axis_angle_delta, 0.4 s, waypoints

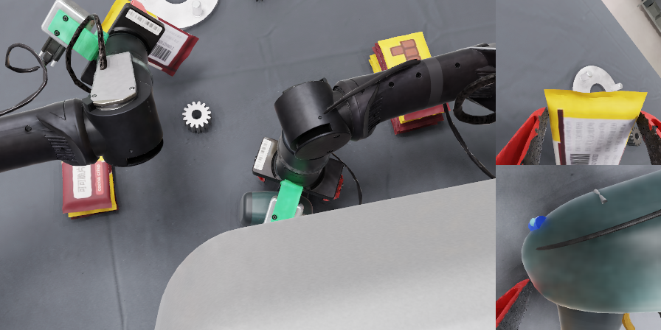R 333 -53 25, -4 2 -100, 51 86 0, 85. L 548 132 154, 81 1 -59, 42 -71 57, 66. Camera 156 57 785, 27 -6 -96, -22 -98 0

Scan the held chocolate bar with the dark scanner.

right rotation: 0.90 0.43 -0.06 0.4; gripper: 4.5
left position: 0.0 0.0 0.0; gripper: 2.5
